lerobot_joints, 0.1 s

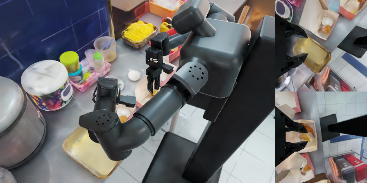R joints -25 -47 57 -118 34 -17 80, 223 -69 121, -17 27 -95, 32 92 21, 37. L joints -115 76 -137 -132 -27 0 -70, 327 306 207, 12 15 -98, -48 87 7, 67. Camera -77 706 1132, 30 -55 -78, -88 -47 0
{"right_j1.pos": -24.9, "right_j2.pos": -47.0, "right_j3.pos": 56.9, "right_j4.pos": -118.4, "right_j5.pos": 34.1, "right_j6.pos": -16.6, "right_j7.pos": 79.7, "right_grip.pos": 36, "left_j1.pos": -114.6, "left_j2.pos": 76.3, "left_j3.pos": -137.2, "left_j4.pos": -131.7, "left_j5.pos": -27.3, "left_j6.pos": 0.0, "left_j7.pos": -69.8, "left_grip.pos": 65}

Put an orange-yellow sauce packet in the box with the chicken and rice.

{"right_j1.pos": -24.5, "right_j2.pos": -46.4, "right_j3.pos": 57.7, "right_j4.pos": -116.4, "right_j5.pos": 35.2, "right_j6.pos": -17.6, "right_j7.pos": 78.3, "right_grip.pos": 32, "left_j1.pos": -114.6, "left_j2.pos": 76.3, "left_j3.pos": -137.2, "left_j4.pos": -131.7, "left_j5.pos": -27.3, "left_j6.pos": 0.0, "left_j7.pos": -69.8, "left_grip.pos": 65}
